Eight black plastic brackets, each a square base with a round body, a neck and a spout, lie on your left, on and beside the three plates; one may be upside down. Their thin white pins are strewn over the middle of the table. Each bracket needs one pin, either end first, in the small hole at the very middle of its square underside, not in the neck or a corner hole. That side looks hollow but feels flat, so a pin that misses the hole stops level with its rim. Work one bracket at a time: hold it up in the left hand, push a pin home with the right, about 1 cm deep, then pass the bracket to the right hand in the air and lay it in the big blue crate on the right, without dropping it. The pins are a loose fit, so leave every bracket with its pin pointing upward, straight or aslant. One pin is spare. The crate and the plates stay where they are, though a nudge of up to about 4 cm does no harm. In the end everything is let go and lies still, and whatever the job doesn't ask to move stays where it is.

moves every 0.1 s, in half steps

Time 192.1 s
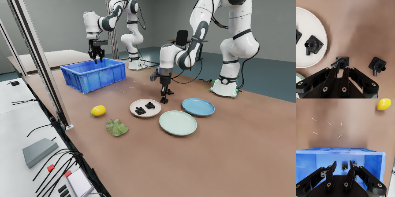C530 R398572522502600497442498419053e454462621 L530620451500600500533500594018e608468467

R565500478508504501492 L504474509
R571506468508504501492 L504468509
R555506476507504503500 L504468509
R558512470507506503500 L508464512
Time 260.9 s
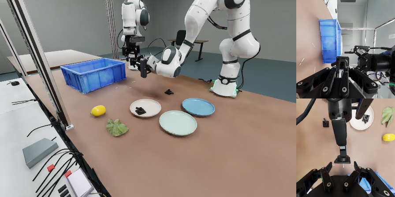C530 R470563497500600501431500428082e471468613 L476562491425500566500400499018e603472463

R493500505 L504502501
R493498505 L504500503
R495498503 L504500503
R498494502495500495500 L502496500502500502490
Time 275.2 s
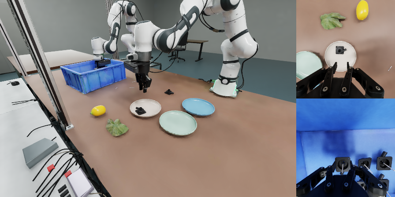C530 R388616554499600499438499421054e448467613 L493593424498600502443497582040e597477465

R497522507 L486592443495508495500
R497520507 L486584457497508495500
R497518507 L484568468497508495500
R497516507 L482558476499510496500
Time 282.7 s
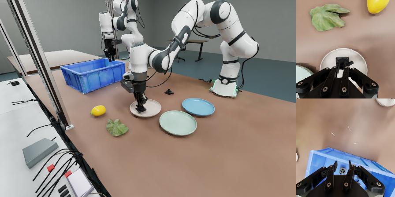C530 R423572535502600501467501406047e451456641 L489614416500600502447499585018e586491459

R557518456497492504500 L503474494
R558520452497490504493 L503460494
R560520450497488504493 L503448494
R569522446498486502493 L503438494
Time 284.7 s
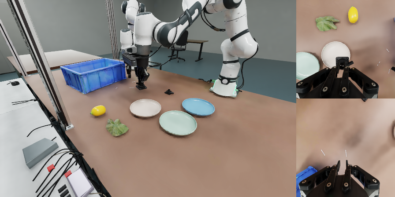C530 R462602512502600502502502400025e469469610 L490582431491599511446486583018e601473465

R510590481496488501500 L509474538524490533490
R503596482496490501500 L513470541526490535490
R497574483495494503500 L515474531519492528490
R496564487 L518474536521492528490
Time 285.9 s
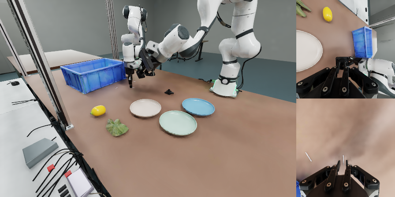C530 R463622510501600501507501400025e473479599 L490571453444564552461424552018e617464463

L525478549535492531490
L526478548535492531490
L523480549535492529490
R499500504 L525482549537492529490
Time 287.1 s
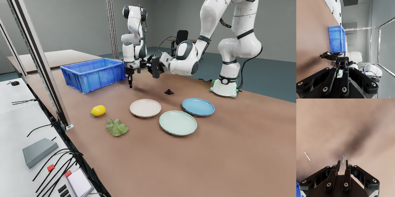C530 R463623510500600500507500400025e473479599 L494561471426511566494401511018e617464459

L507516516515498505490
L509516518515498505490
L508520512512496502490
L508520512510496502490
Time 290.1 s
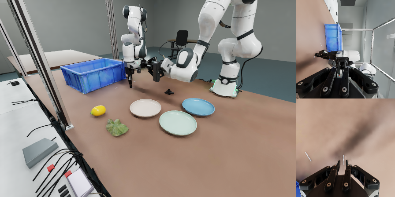C530 R463623511500600500507500400025e473479599 L495562474425500566500400500018e613467456

R497516495
R497514493
R498510491
R500506490
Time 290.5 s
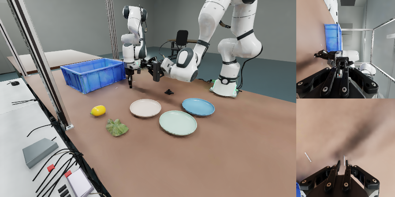C530 R463624511500600501506501400025e473480599 L495562474425500566500400500018e614467456

R500500500
hold
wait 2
R500502500500500500489
R500504500500500500489
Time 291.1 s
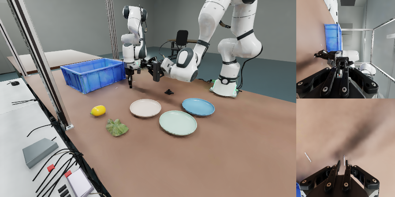C530 R463624511500600501506501400019e473480599 L495562474425500566500400500018e614467456

R500504500500500500483
R500504502500500500493
R500504502500500500494
R500504502
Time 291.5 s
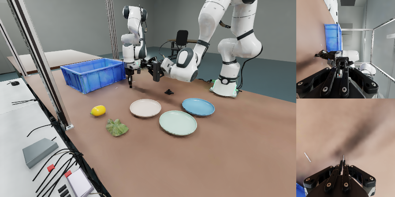C530 R463624511500600501506501400007e473480599 L495562474425500566500400500018e614467456

R500504502
R500504502
R500504502
R500504502
R500504502
R500504502
R500504502500500500493
R500504502500500500493
R500504502500500500493
R500502502
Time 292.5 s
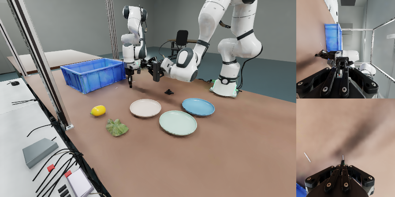C530 R463624511500600501506501400001e473479599 L495562474425500566500400500018e614467456

R500502502
R500502502
R500502502
R500502502
R500502502
R500502502
R500502502
R500502502
R500494502
R500484502
R500460502502506500499
R500436502502512500499
R500414502502528500499
R499398504502540500499
R501392504502550500499
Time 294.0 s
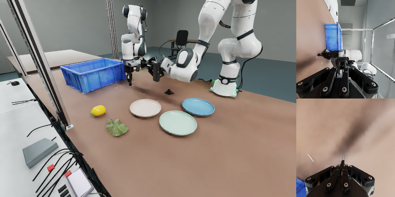C530 R462617510501600500493500400001e472477602 L495562474425500566500400500018e614467456

R501392506502552502499
R497396507504554503499
R494400509504554503499
R490402508504556503499
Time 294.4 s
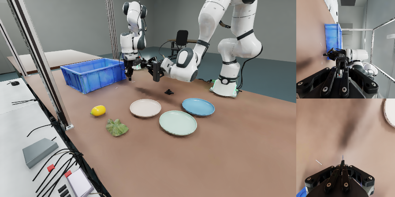C530 R462605509502600499466500406001e472472608 L495562474425500566500400500018e614467456

R487402506503556505499
R486402501503556505499 L493500507
R486400501505556505499 L485500514
R484400499505554505499 L464500532
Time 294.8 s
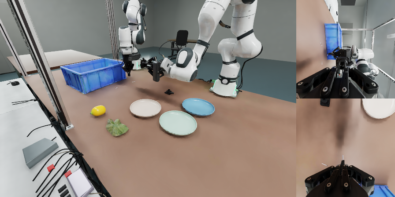C530 R461594508502600499442500419001e471469612 L495562475426500567500400500018e613467457

R482402497505554505499 L442500548
R480404496503554505499 L425500561
R480408496503552505499 L416504570
R484424501503540505499 L427508554
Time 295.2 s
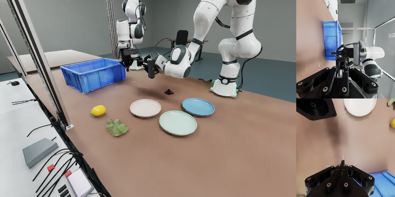C530 R459584506503600498423501436001e470467615 L487561484426501567500400501018e611468459

R484422499503542505499 L433512542
R484418497505546505499 L437512535
R485410493505552505499 L445512524
R485408491505550505499 L454510520
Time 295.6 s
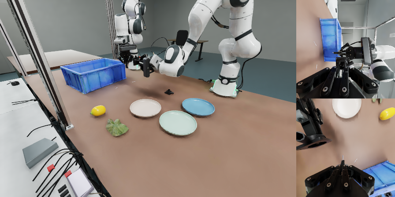C530 R458576504503600498411502455001e469466616 L480561490426501567500400501018e607470460

R487422494503540507499 L465508512
R493432495505534507499 L475508503
R496442497505530507499 L482506499
R496446497505528507499 L484506497
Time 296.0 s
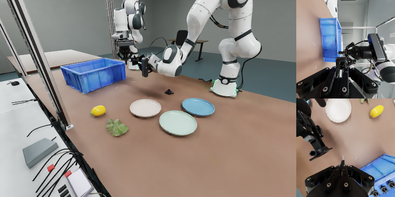C530 R458569501503600498405503470001e469466616 L478562492426501567500400501018e605471460

R494456499505522507499 L484506497
R494462499505514507499 L486506497
R496468499505510507499 L490506498
R499470496505508507499 L494504497
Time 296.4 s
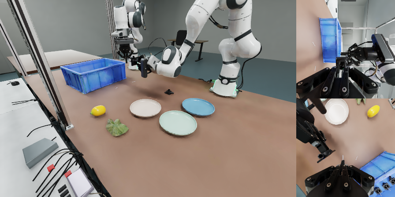C530 R459566500504600498403503476001e469466616 L477562492425500567499400500018e604472460

R497472495504506509499 L499500496
R499474494504506509499 L501498496
R501476492505506507499 L502496498
R499478496505506507499 L504496501
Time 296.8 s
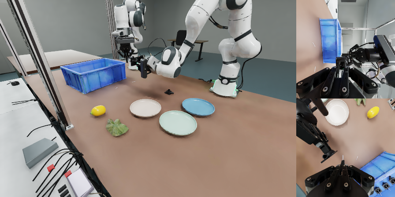C530 R460565499503600498403503476001e470466616 L476563491425500566499400499018e604472459

R496480497505506507499 L504498503
R494480499503506507499 L504498503
R494480501503506507499 L504498501
R493480503503504507499 L504498501
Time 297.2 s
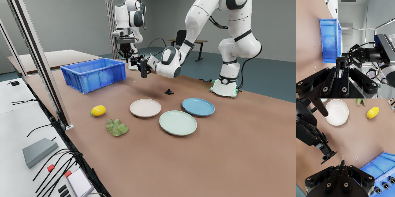C530 R460565499503600498403502476001e470466615 L476563491425500566500400499018e604472459

R493480503503504507499 L504498501
R493482503503504507499 L504498501
R491488502503502505499 L504498501
R493494503 L504498501
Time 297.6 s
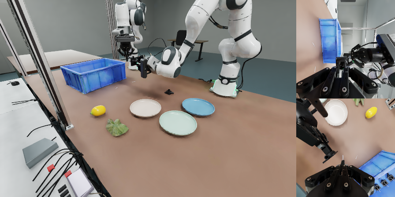C530 R460563499501600499402501478001e471466616 L476563491425500566500400500018e604472459

R494500501 L504498501
R496502499 L504498501
L504498501
L504498501
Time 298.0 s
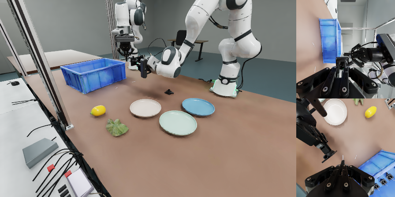C530 R460563499500600500402500478001e471467615 L476563491425500566500400500018e604472459

L504498501
L504498501
L504498501
L504498501
R509500504 L504498501
R519502508
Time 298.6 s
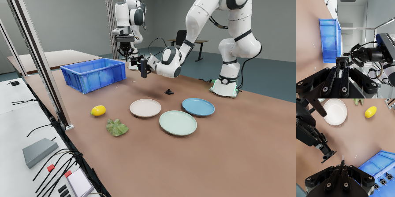C530 R460563499500600500402500478001e471467615 L476562491425500566500400500018e604472459

R530502512
R540502516
R541504518
R539504519
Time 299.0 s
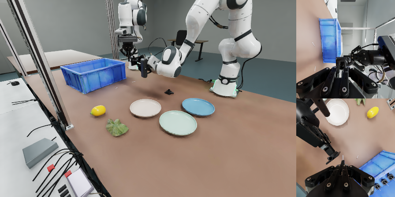C530 R465563499499600500403499478001e472467616 L477562491425500566500400500018e604472459

R533502520
R527502521
R521500520
R517500519
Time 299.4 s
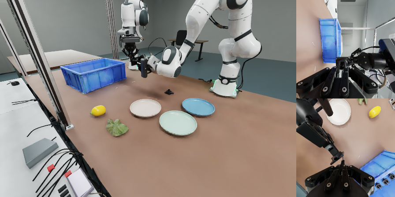C530 R468563500499600500403499478001e473467616 L477562491425500566500400500018e604472459

R511498518
R509498518
R507498518
R507498518
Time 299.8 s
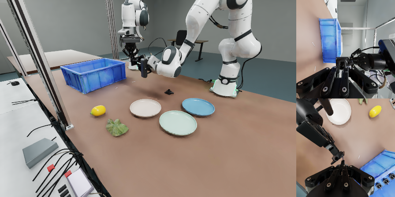C530 R468564501499600501402499478001e473466616 L477562491425500566500400500018e604472459

R508496514
R506496509
R504498503
hold
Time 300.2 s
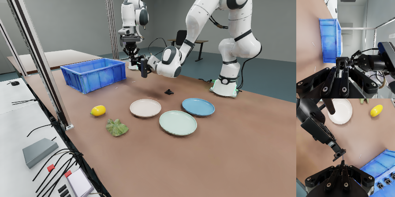C530 R469563503501600500403501478001e471465619 L477562491425500566500400500018e604472459

R499504496
R499504494
R499502494500488502499
R499502494500476502499
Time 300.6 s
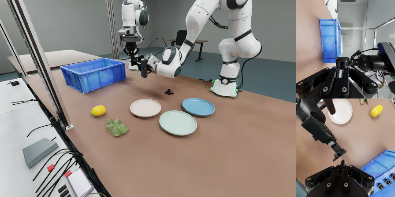C530 R470563503500600499403500476001e471465619 L477562491425500566500400500018e604472459

R499502494500464502499
R497502495500458500499
R495500495500456500499
R493500495500456500499
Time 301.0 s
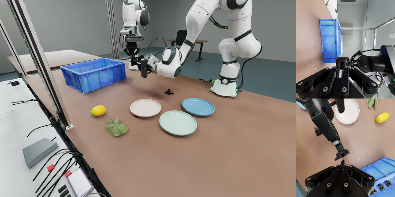C530 R470563502500600499409499459001e471465619 L477562491425500566500400500018e604472459

R493500495502456500499
R494500497502456498499
R498500498502454498499
R498500498502454498499
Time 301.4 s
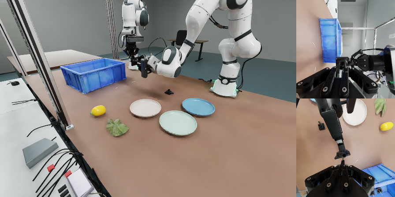C530 R469563502499600499419499441001e471465619 L477563492425500566500400500018e604472459

R497498495502462498499
R498500491502470498499
R496500489502476498499 L498498498
R494500487502478498499 L498500498
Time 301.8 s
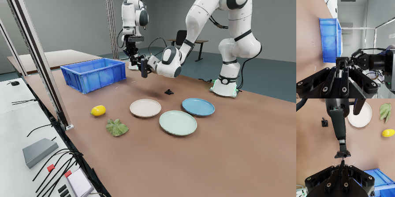C530 R469563502500600498427499432001e470465619 L477563492425500567500400500018e604472460

R495500485502480498499 L499500496
R495500483504480499499 L499500496
R497502481504484499499
R499502482504490499499
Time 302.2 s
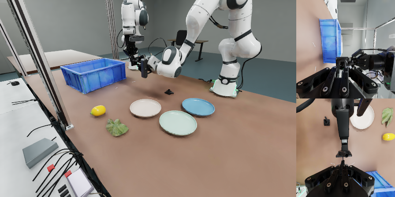C530 R469563501500600498432499427001e470465618 L477562491425500566500400500018e604472459

R499504482504492499499 L499500504
R501506482504494499499 L499500506
R504506480504494499499 L499500506
R506506481504496499499 L499500506
R506506479504496499499 L499500506
R508506479504496499499 L499500506
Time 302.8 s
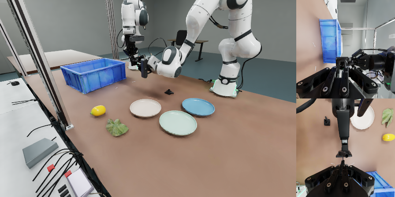C530 R469563501500600498433499426001e470465618 L477562491425500566500400500018e604472459

R508506479504496499499 L499500506
R508506479504496499499 L499500506
R508506479 L499500506
R508506479 L499500506
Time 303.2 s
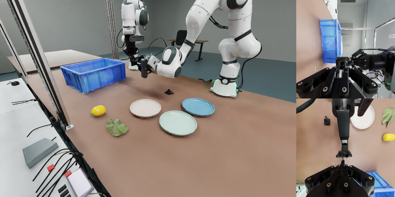C530 R469563501500600499433499426001e471465617 L477562491425500566500400500018e604472459

R508506479 L499500506
R508506479 L499500506
R508502481 L499498506
R509500483 L499496508
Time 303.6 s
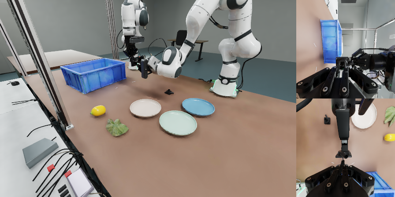C530 R468564500499600502434501425001e472467615 L477563490425501566499400500018e604472459

R509498485 L498492510
R510496488 L500492512
R510496490 L500492512
R510496490 L499492514
R504496501494500497499 L499492514
R498496510493500495499 L499492514
R498496512493500495499 L500492512
R495494513493500495499 L500492512
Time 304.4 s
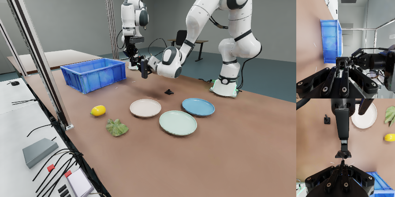C530 R468564500499600502434501425001e472467615 L477563490425500566499400500018e604472459

R495494513493500495499 L498492510
R495492513493500495499 L499494508
R491492517493500497499 L499496504
R484492519493500497499 L498496502
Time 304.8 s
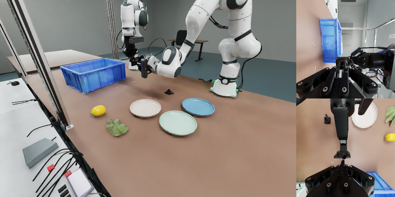C530 R468564500500600502434501425001e471467615 L477563491425500566500400500018e604472459

R481492523493500497499
R479490525494500497499
R481490525494504497499 L499502494
R483490525496508497499 L502504490
